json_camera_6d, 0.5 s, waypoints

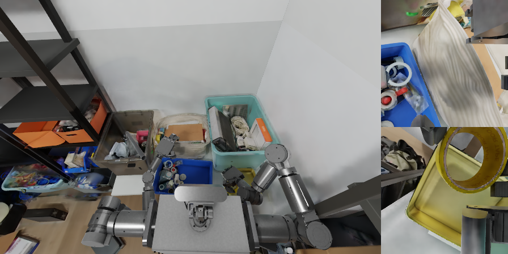R 279 388 1044, 28 82 49, -13 54 -83, 79, tips -57 -49 146, -87 -146 147, -56 -154 142, -6 -90 64. L -131 161 1156, 19 50 85, -3 -86 51, 117, tips -61 52 145, -88 181 129, -68 210 124, -11 105 33. Camera 1214, -3 -66 -75
{"right": {"position": [0.279, 0.388, 1.044], "rotation": [0.950, -0.169, -0.263, -0.133, 0.542, -0.830], "gripper": 0.079, "thumb": [-0.057, -0.049, 0.146], "index": [-0.087, -0.146, 0.147], "middle": [-0.056, -0.154, 0.142], "ring": [-0.006, -0.090, 0.064]}, "left": {"position": [-0.131, 0.161, 1.156], "rotation": [-0.982, 0.118, 0.148, -0.026, -0.858, 0.512], "gripper": 0.117, "thumb": [-0.061, 0.052, 0.145], "index": [-0.088, 0.181, 0.129], "middle": [-0.068, 0.210, 0.124], "ring": [-0.011, 0.105, 0.033]}}

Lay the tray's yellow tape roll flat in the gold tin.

{"right": {"position": [0.296, 0.388, 1.041], "rotation": [0.942, -0.147, -0.301, -0.181, 0.533, -0.827], "gripper": 0.052, "thumb": [-0.057, -0.049, 0.146], "index": [-0.087, -0.146, 0.147], "middle": [-0.056, -0.154, 0.142], "ring": [-0.006, -0.090, 0.064]}, "left": {"position": [-0.131, 0.161, 1.155], "rotation": [-0.982, 0.119, 0.146, -0.028, -0.859, 0.511], "gripper": 0.121, "thumb": [-0.061, 0.052, 0.145], "index": [-0.088, 0.181, 0.129], "middle": [-0.068, 0.209, 0.124], "ring": [-0.011, 0.105, 0.032]}}
